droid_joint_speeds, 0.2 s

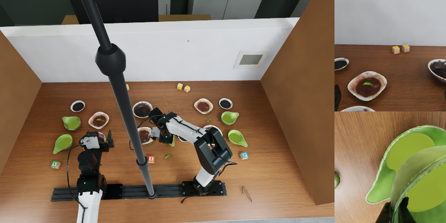R joints 39 92 61 -51 10 -42, 256 -80 101, 21 -4 -98, 96 -17 21, 6. L joints 2 0 1 -5 1 -1, 242 255 191, 100 3 -8, 3 -100 2, 101. Camera -175 -49 995, 55 -4 -83, -4 -100 2

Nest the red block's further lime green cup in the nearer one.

[0.00, 0.04, -0.02, 0.01, 0.00, -0.01, 1.00, 0.00, 0.00, 0.00, 0.00, 0.00, 0.00, 0.00]
